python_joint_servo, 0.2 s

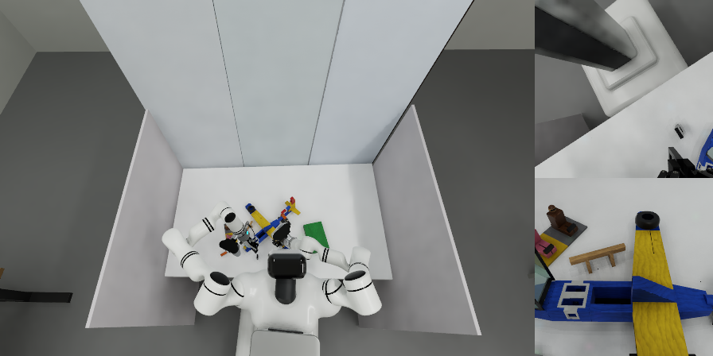R joints 28 112 -146 -87 10 53 36, 305 10 68, 37 33 -87, 66 -75 0, 48. L joints -43 -79 126 97 -88 -83 159, 223 128 194, -20 -30 -93, 48 80 -36, 7. Camera -90 41 1522, 46 2 -89, 0 -100 -2
right.servo_j([0.482, 1.962, -2.549, -1.515, 0.182, 0.928, 0.628])
right.gripper.move(0.048)
left.servo_j([-0.758, -1.378, 2.191, 1.689, -1.541, -1.454, 2.775])
left.gripper.move(0.007)

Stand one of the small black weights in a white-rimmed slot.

right.gripper.move(0.004)
left.servo_j([-0.785, -1.411, 2.210, 1.621, -1.517, -1.446, 2.825])
left.gripper.move(0.000)
